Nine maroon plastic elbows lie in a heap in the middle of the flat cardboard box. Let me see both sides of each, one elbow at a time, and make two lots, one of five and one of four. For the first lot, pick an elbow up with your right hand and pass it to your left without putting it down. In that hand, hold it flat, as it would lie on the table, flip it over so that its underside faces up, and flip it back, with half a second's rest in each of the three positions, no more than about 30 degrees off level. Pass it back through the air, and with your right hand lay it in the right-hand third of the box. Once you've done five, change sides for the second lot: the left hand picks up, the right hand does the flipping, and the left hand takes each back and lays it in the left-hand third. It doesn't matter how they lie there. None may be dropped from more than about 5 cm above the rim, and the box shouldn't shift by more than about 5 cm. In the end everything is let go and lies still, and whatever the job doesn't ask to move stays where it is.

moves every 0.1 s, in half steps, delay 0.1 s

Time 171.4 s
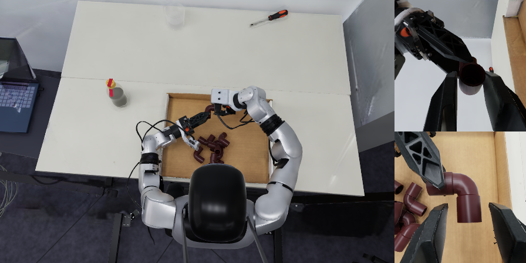C572 R520721344440579512506490599032e567685298 L515721338588488545509599510022e467723277

R500508498500500500483
R500506498500500498489
R500506498498500498489 L498500498500500500517
R502506498498500498489 L496500496500500500517
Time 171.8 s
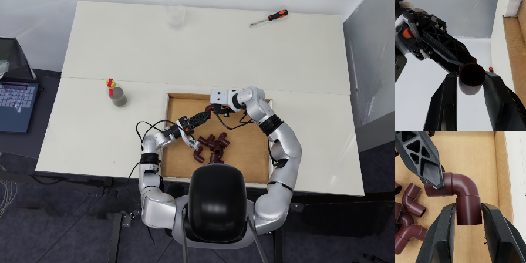C572 R519722344440579512506489599022e567686298 L515721338588488546509599510024e466723277

R520516503496510500490 L474502491500500502513
R540522508496518500490 L451504484500498504500
R579536518492538500490 L431502485500494506500
R603544527490550499490 L425498488502490508500
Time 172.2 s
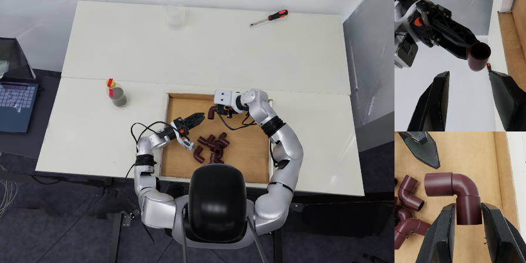C572 R525726345442580515514492599022e569688297 L509722337588491547505599510038e463723275

R622556530488558501490 L434494501505488510500
R632562533488564501490 L442490511505486512500
R626568532488560501490 L455490516505486512500
R612570528490552501490 L455494516503486512500
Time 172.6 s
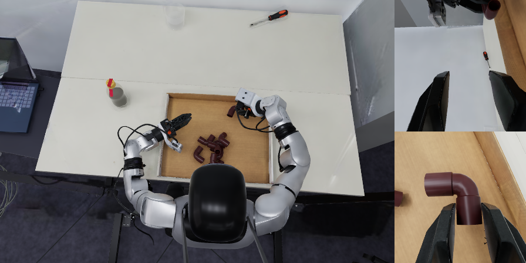C572 R546737349451583528547498588022e574692293 L498722337585496553497599512038e457721272

R575562520494534500490 L465496514503488510500
R547554512496520498490 L473498511500490508500
R520540505498508498490 L482498507500494504500
R516530501 L488498505
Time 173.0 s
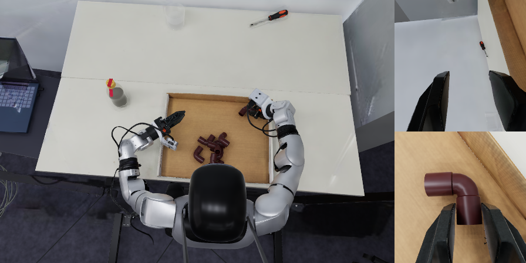C572 R557747352456584533563502577022e572695294 L493721339582500557490599513038e455719272

R506514502502500498515 L494500502
R504510498500500496515 L494500502
R504508496500498498511 L494500502
R502504496 L496500502
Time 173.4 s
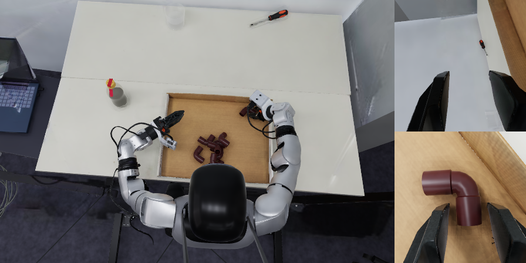C572 R558749353457583534564502577035e570696294 L493721339582501558490599513038e455719272

R504502498
hold
hold
hold
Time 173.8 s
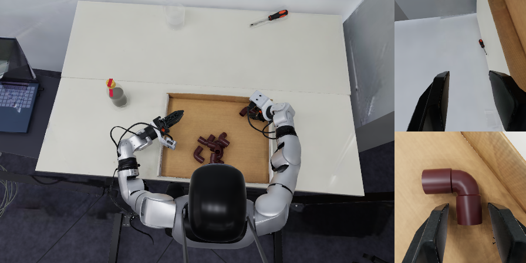C572 R558750352457583534564501577035e570696294 L492721339581501558490599513038e455719272

hold
hold
R504490498
R508480494
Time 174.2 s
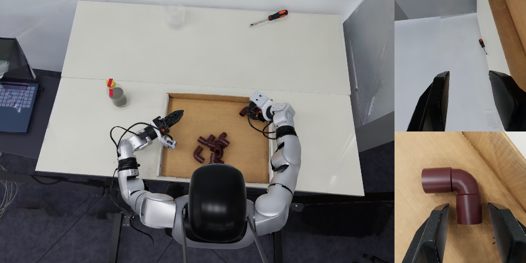C572 R559750352457584534564501577035e571696293 L492721339581501558490599513038e455719272

R494464464502500508500
R483454437505500518500
R449448396512498533500
R413444374521496549500
